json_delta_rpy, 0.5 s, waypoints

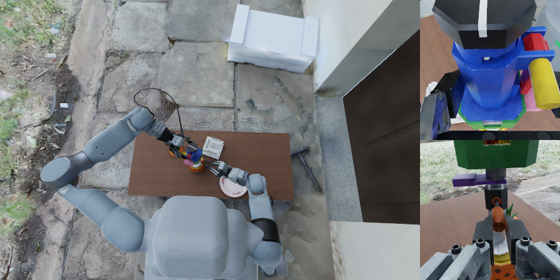R 336 9 328, 38 90 -22, 92 -39 1, 13. L 347 57 464, -33 -73 -60, -91 42 -1, 65. Camera 70 -38 1529, 31 1 -95, 3 -100 0

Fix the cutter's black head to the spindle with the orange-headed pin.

{"right": {"position": {"x": 3.0, "y": 9.4, "z": -1.6}, "rotation": {"roll": 2.0, "pitch": -0.8, "yaw": -1.7}, "grip": 0.00}, "left": {"position": {"x": -0.6, "y": 1.3, "z": -4.8}, "rotation": {"roll": 0.6, "pitch": 0.2, "yaw": 0.2}, "grip": 0.59}}
